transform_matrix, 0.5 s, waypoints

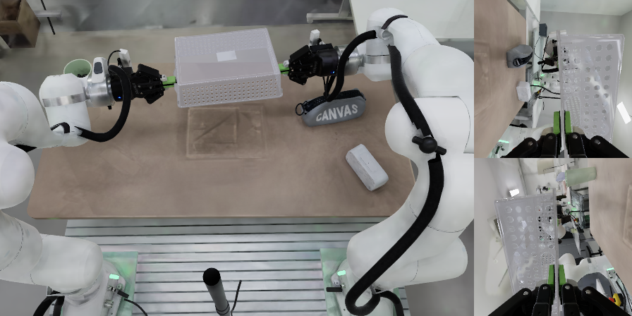R 526 -153 245, -14 99 0, -14 -2 -99, 4. L 482 148 247, 13 -99 0, 14 2 99, 4. Camera -173 -26 1063, 45 0 -89, -1 -100 0
right matrix: 0.981 -0.136 -0.138 0.526 0.136 -0.020 0.990 -0.153 -0.138 -0.990 -0.002 0.245; gripper: 0.004
left matrix: 0.981 0.138 0.135 0.482 0.133 0.018 -0.991 0.148 -0.139 0.990 0.000 0.247; gripper: 0.004

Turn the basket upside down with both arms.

right matrix: 0.974 0.027 -0.226 0.538 0.227 -0.109 0.968 -0.152 0.001 -0.994 -0.112 0.198; gripper: 0.000
left matrix: 0.975 0.029 0.222 0.472 0.224 -0.108 -0.969 0.143 -0.004 0.994 -0.112 0.198; gripper: 0.000
